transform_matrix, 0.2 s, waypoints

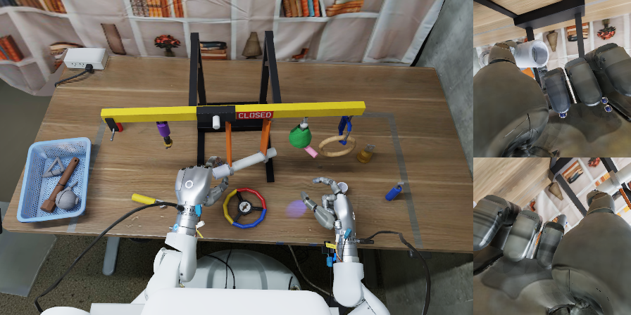R 412 -203 122, 65 69 -30, -74 68 -4, 41, tips -58 -135 237, -56 -184 236, -27 -142 137, -6 -144 132, 16 -145 128. L 444 47 154, 60 -38 -70, 79 37 48, 31, tips -49 149 227, -48 191 228, -21 153 128, -1 156 123, 20 157 118. Camera 0 -1 1015, 50 1 -87, 2 -100 0
right matrix: -0.175 -0.736 0.654 0.412 -0.249 0.676 0.694 -0.203 -0.953 -0.042 -0.302 0.122; gripper: 0.041; thumb: -0.058 -0.135 0.237; index: -0.056 -0.184 0.236; middle: -0.027 -0.142 0.137; ring: -0.006 -0.144 0.132; little: 0.016 -0.145 0.128
left matrix: -0.077 0.794 0.603 0.444 0.844 0.374 -0.384 0.047 -0.530 0.480 -0.699 0.154; gripper: 0.031; thumb: -0.049 0.149 0.227; index: -0.048 0.191 0.228; middle: -0.021 0.153 0.128; ring: -0.001 0.156 0.123; little: 0.020 0.157 0.118

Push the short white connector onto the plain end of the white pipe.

right matrix: -0.237 -0.746 0.623 0.405 -0.332 0.665 0.670 -0.234 -0.913 -0.048 -0.405 0.110; gripper: 0.044
left matrix: 0.014 0.824 0.567 0.460 0.843 0.295 -0.449 0.052 -0.537 0.484 -0.691 0.152; gripper: 0.013; thumb: -0.049 0.148 0.227; index: -0.048 0.190 0.227; middle: -0.021 0.153 0.127
